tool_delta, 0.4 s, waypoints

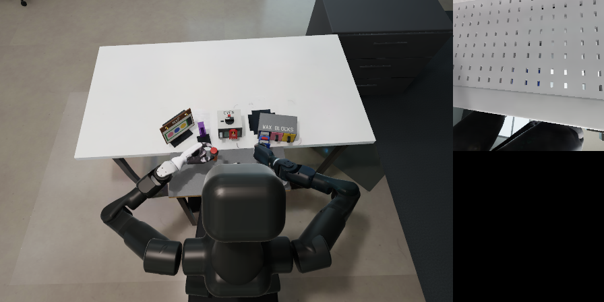R 159 1127 600, 20 57 79, -98 11 17, 14, tips 1 97 166, 0 134 177, -12 94 122, -29 102 125, -46 106 121. L -66 971 494, 96 4 -27, 27 -14 95, 22, tips -2 108 157, -2 156 162, 11 110 106, 31 106 108, 49 108 108. Camera 1174, -1 89 46, 100 1 0

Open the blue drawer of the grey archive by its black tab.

R520498473500499499486i500500500r500500500 L500500500500500500478t500499500i500499500
